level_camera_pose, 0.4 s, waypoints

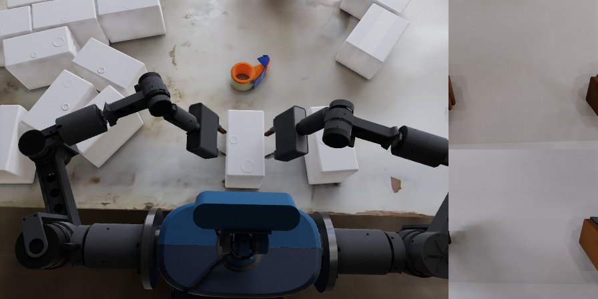R 147 968 354, -48 88 1, -2 0 -100, 68. L 6 967 360, 52 86 0, 2 -1 100, 68. Camera 1100, 1 94 33, 100 -1 0
R537742338452588501498500400068 L501742340552586500502499600068

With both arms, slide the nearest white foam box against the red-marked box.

R542742340452588498504500400068 L508742339553585503496499600068
